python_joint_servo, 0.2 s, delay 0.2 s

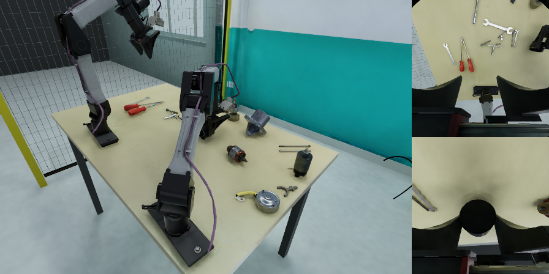R joints 40 149 140 -81 3 44, 354 8 38, 4 -3 -100, -7 -100 3, 71. L joints 10 85 110 -86 4 10, 280 354 313, 49 1 -87, -1 -100 -1, 87. Camera -177 -644 529, 53 66 -53, 78 -63 0
right.servo_j([0.697, 2.608, 2.451, -1.411, 0.053, 0.770])
right.gripper.move(0.071)
left.servo_j([0.179, 1.486, 1.913, -1.495, 0.076, 0.171])
left.gripper.move(0.087)

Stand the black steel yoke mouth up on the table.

right.servo_j([0.677, 2.650, 2.555, -1.460, -0.003, 0.735])
right.gripper.move(0.050)
